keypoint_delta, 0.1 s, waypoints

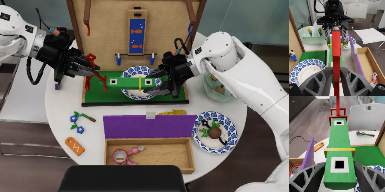R 45 623 439, -86 52 -2, -1 2 100, 35. L -108 555 436, 87 49 1, 2 -1 -100, 6. Camera 847, 5 84 54, 100 -6 0

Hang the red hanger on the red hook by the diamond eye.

R484500499500501534500500463 L499500499501501507501501495
